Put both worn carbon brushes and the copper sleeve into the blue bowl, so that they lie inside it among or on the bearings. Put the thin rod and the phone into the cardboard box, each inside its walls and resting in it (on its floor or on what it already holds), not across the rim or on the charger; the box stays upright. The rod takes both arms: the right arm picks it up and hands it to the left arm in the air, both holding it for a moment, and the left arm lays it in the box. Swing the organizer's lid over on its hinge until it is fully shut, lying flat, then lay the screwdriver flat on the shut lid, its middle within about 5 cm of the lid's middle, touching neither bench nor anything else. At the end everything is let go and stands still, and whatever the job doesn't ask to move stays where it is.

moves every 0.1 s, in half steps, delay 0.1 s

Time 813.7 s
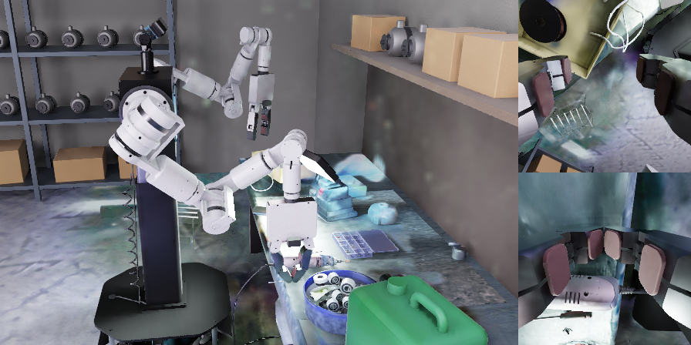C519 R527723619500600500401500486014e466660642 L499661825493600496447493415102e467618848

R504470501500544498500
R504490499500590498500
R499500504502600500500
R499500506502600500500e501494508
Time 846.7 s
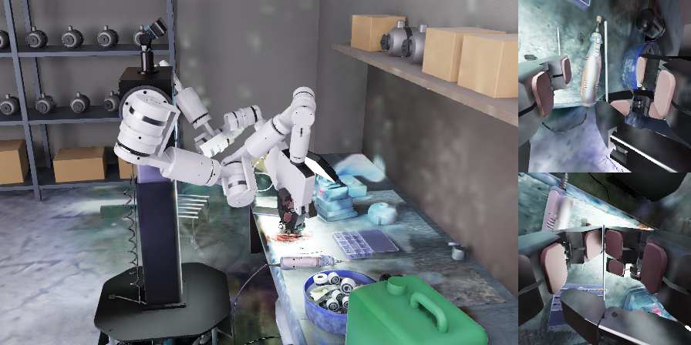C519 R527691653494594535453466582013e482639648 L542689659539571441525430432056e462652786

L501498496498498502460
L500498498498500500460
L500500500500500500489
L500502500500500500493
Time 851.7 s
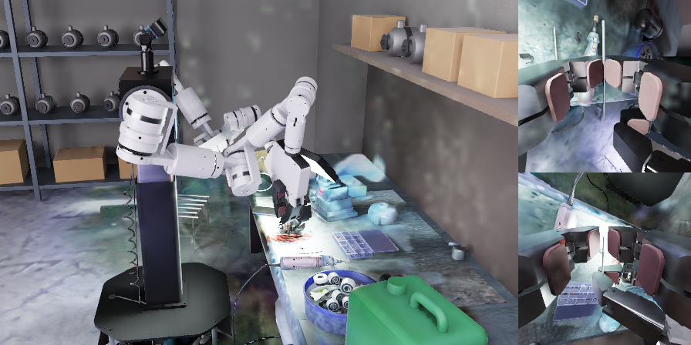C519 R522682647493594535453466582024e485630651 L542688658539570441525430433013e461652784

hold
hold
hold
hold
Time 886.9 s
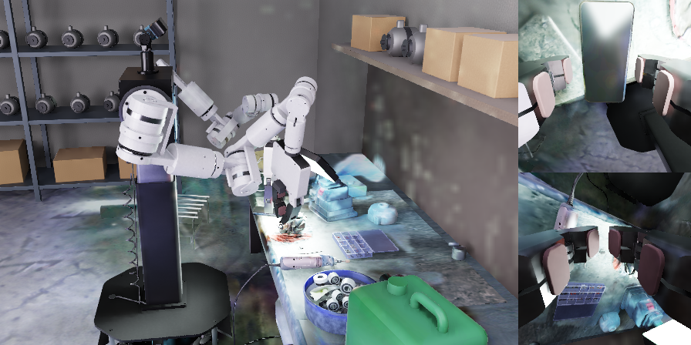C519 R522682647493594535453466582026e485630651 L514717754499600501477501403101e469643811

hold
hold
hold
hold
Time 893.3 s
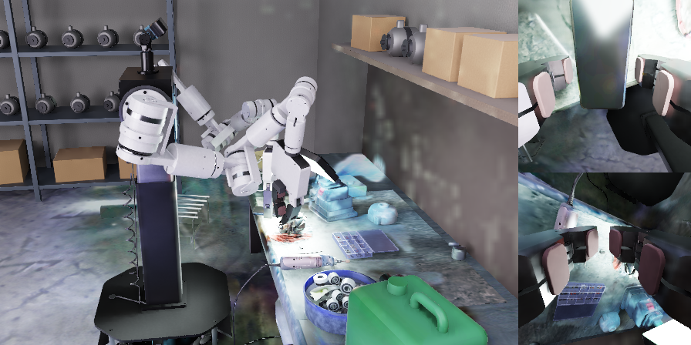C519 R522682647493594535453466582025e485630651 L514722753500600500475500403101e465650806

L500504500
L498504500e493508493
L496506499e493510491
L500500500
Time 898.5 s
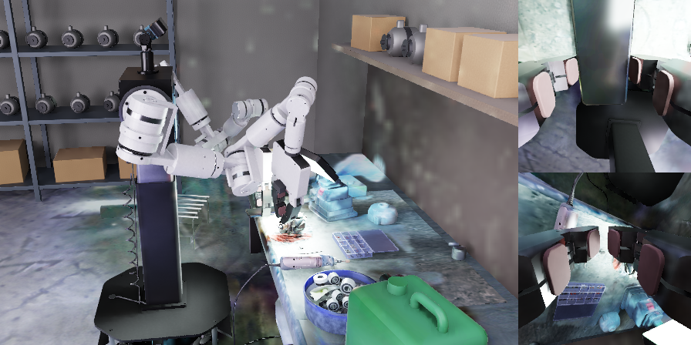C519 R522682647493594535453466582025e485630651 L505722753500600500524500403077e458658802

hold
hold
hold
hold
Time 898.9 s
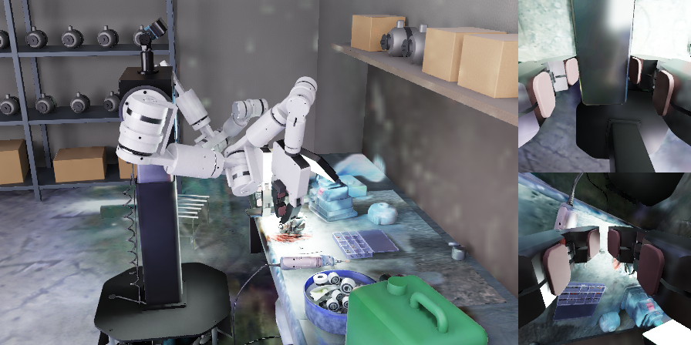C519 R522682647493594535453466582023e485630651 L505722753500600500524500403077e458658802

hold
hold
hold
hold
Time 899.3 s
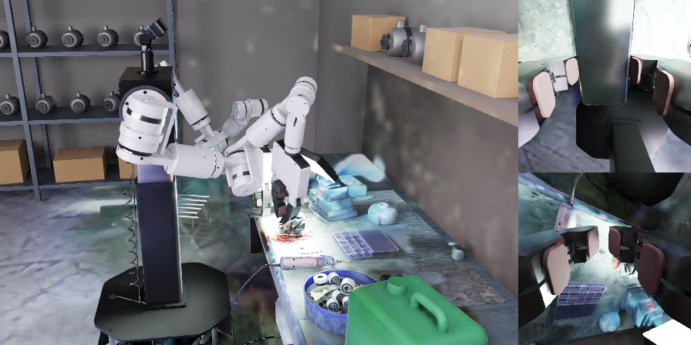C519 R522682647493594535453466582023e485630651 L505722753500600500524500403077e458658802

hold
hold
hold
hold
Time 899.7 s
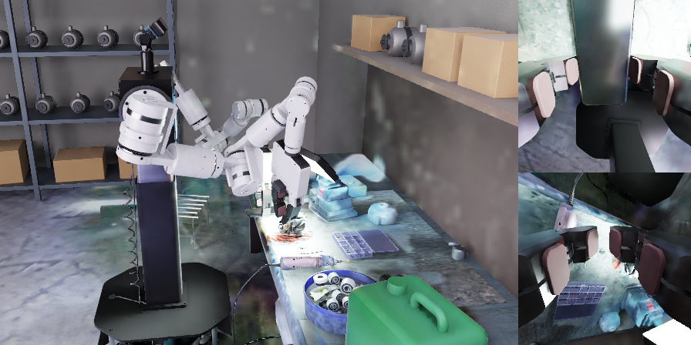C519 R522682647493594535453466582024e485630651 L505722753500600500524500403077e458658802

hold
hold
hold
hold
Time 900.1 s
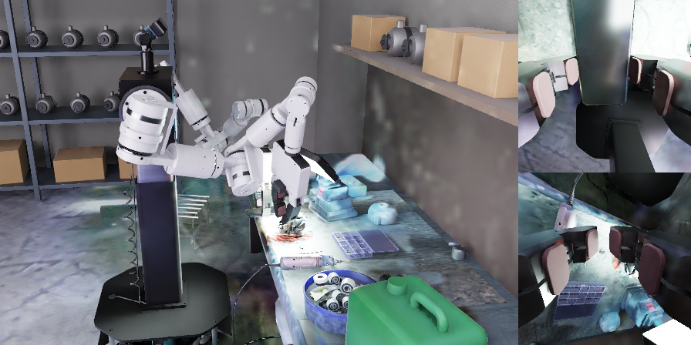C519 R522682647493594535453466582025e485630651 L505722753500600500524500403077e458658802

hold
hold
hold
hold
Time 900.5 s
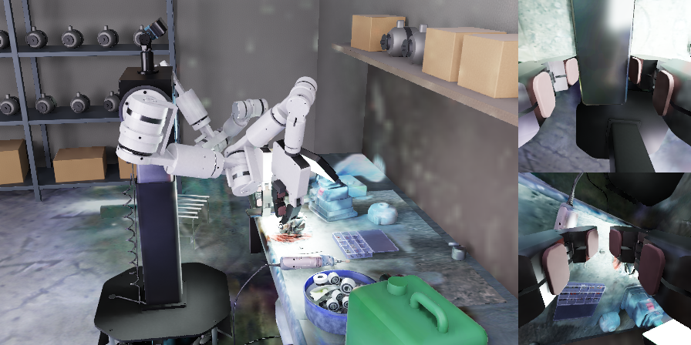C519 R522682647493594535453466582025e485630651 L505722753500600500524500403077e458658802

hold
hold
hold
hold
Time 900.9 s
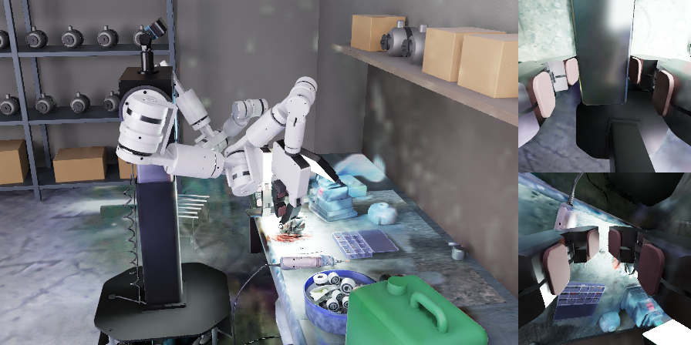C519 R522682647493594535453466582025e485630651 L505722753500600500524500403077e458658802

hold
hold
hold
hold
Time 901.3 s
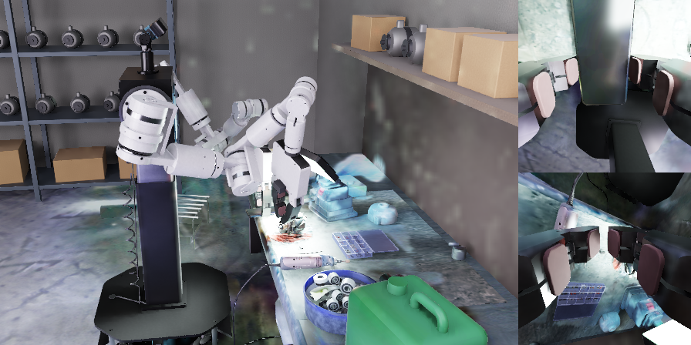C519 R522682647493594535453466582024e485630651 L505722753500600500524500403077e458658802

hold
hold
hold
hold
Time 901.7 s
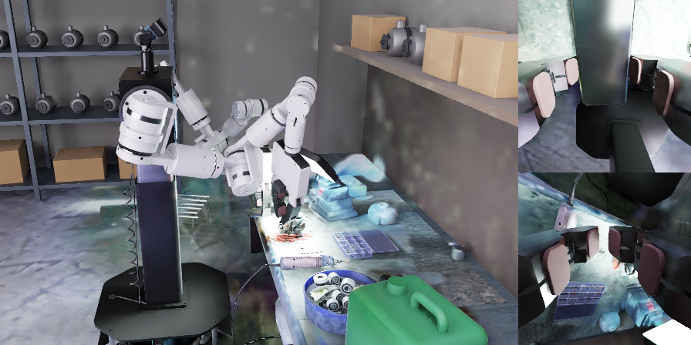C519 R522682647493594535453466582022e485630651 L505722753500600500524500403077e458658802

hold
hold
hold
hold
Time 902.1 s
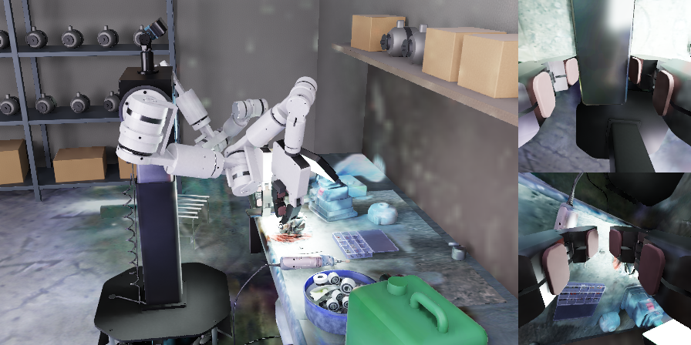C519 R522682647493594535453466582024e485630651 L505722753500600500524500403077e458658802

hold
hold
hold
hold
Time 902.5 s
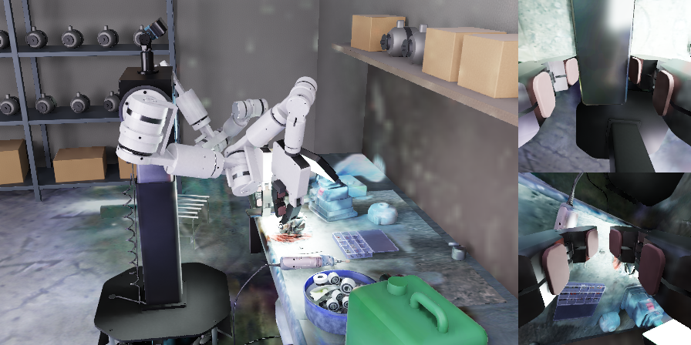C519 R522682647493594535453466582025e485630651 L505722753500600500524500403077e458658802

hold
hold
hold
hold
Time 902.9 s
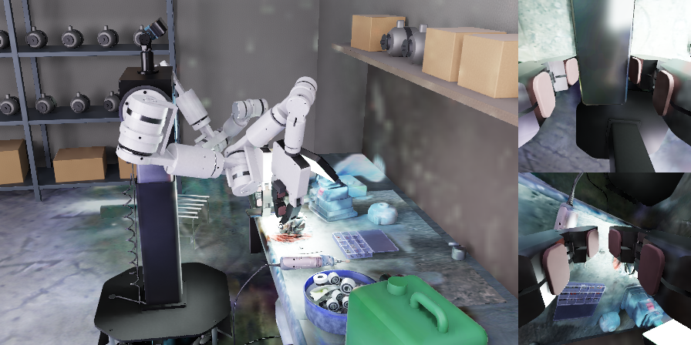C519 R522682647493594535453466582025e485630651 L505722753500600500524500403077e458658802

hold
hold
hold
hold
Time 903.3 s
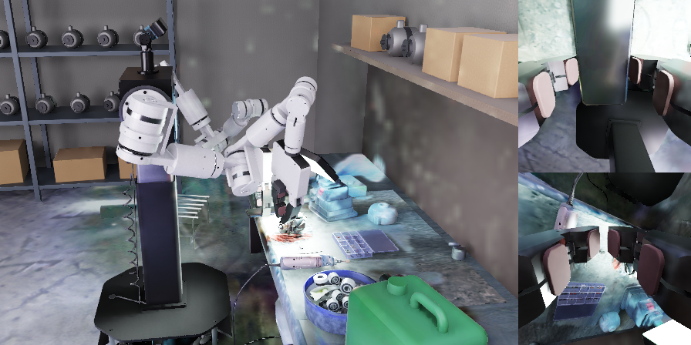C519 R522682647493594535453466582024e485630651 L505722753500600500524500403077e458658802

hold
hold
hold
hold
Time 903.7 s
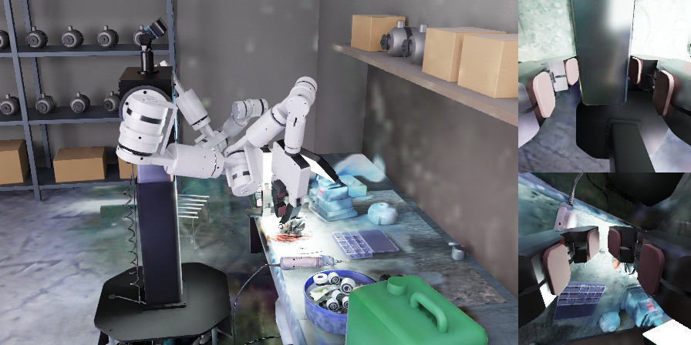C519 R522682647493594535453466582022e485630651 L505722753500600500524500403077e458658802

hold
hold
hold
hold
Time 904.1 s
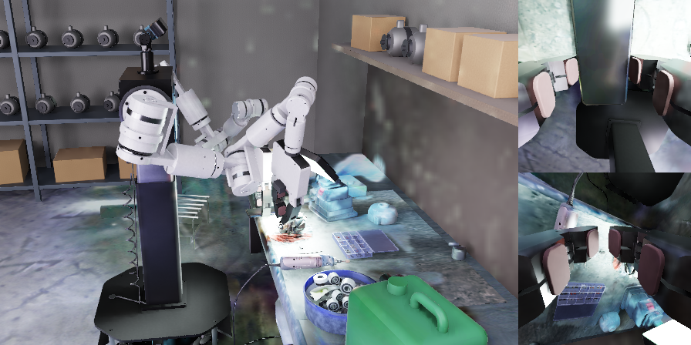C519 R522682647493594535453466582023e485630651 L505722753500600500524500403077e458658802

hold
hold
hold
hold
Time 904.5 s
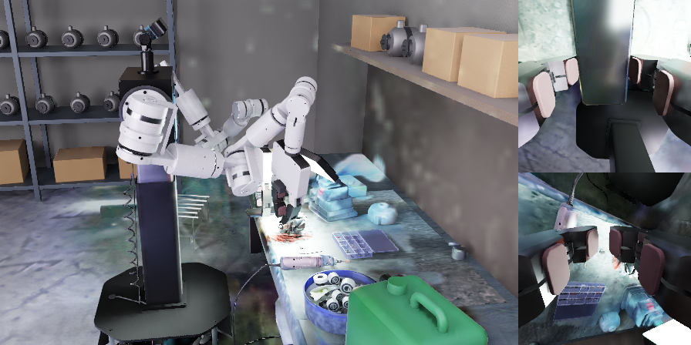C519 R522682647493594535453466582024e485630651 L505722753500600500524500403077e458658802

hold
L500496500500500502527
L500492500500500502527
L492492497500500502508
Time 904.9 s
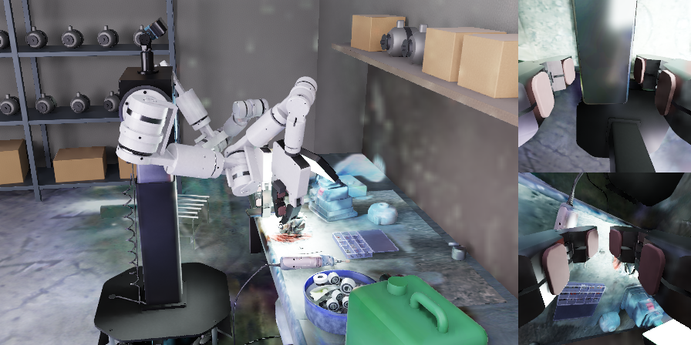C519 R522682647493594535453466582025e485630651 L504722754499600501524501403102e458658802

L487494494
L486498496498500502500
L486498496
L486500498
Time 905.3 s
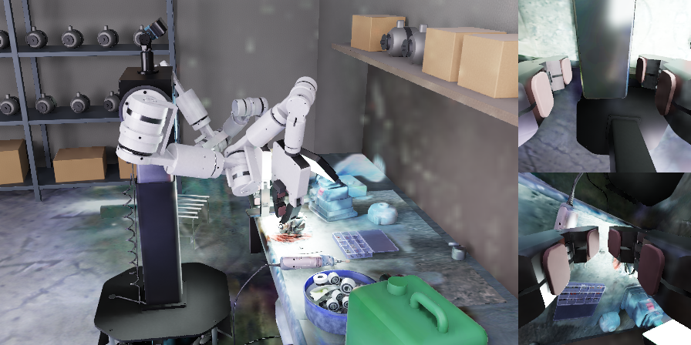C519 R522682647493594535453466582026e485630651 L502721753498600500524500403101e458658802

L488500496e503498507
L488500496500500502500e503496507
L490500501
L492500499
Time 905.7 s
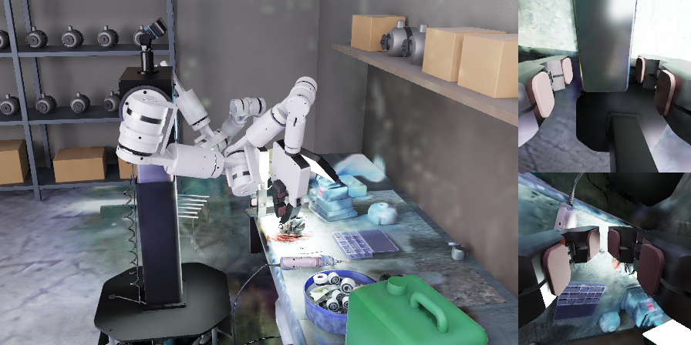C519 R522682647493594535453466582024e485630651 L499721752497600499524500403102e457659802

L494500497
L494500497
L492500499
L492500499
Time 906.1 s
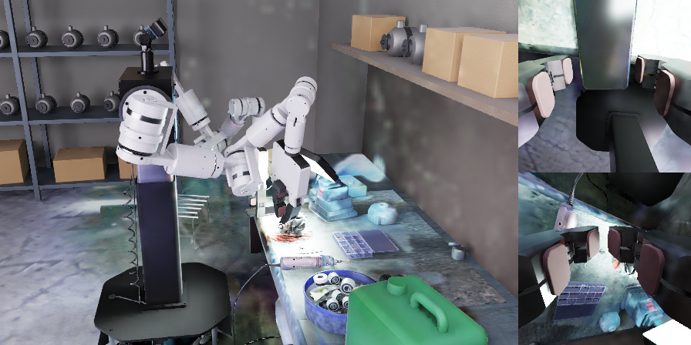C519 R522682647493594535453466582022e485630651 L498721752497600499524500403102e457659802

L494500499
L496500497
L496500497500500502500
L494500499
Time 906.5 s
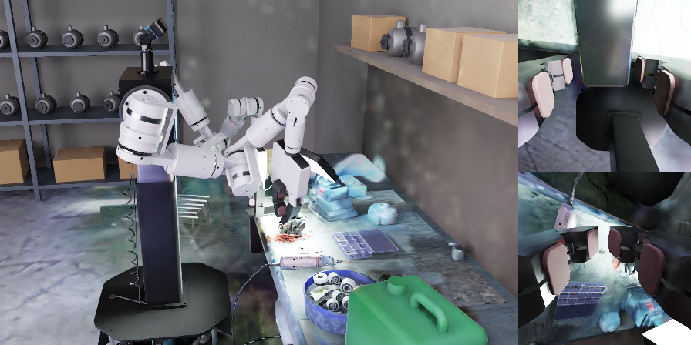C519 R522682647493594535453466582023e485630651 L497721752497600499524500403101e457659802

L494500499
hold
L496500497
L494500497
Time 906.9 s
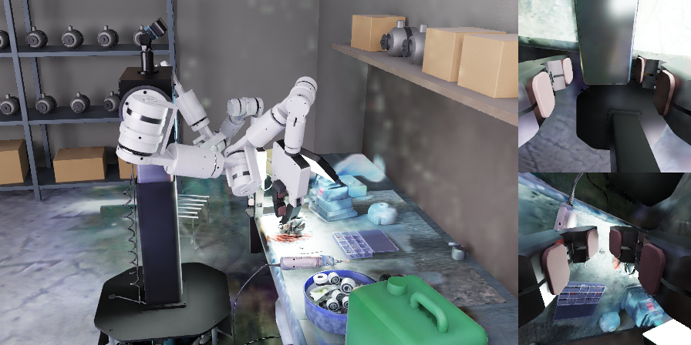C519 R522682647493594535453466582024e485630651 L496721752496600499524500403101e456660802

L494500499
L496500499
L496500499
hold
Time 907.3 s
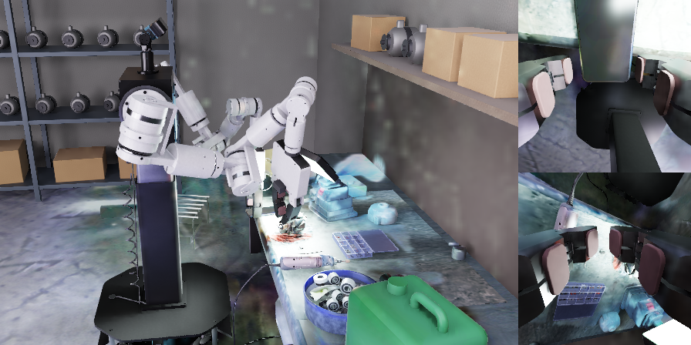C519 R522682647493594535453466582025e485630651 L495721751496600499524500403101e456660801

hold
hold
hold
hold
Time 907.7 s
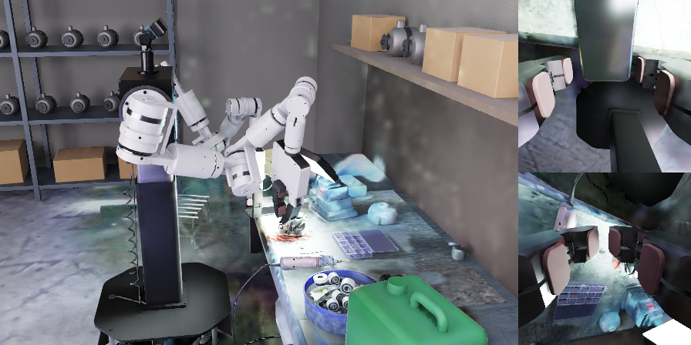C519 R522682647493594535453466582025e485630651 L495721751496600499524500403101e456660801

hold
hold
hold
hold
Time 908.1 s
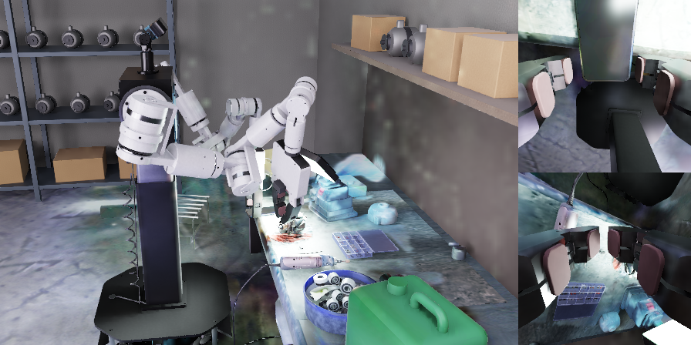C519 R522682647493594535453466582025e485630651 L495721751496600499524500403101e456660801

hold
hold
hold
hold
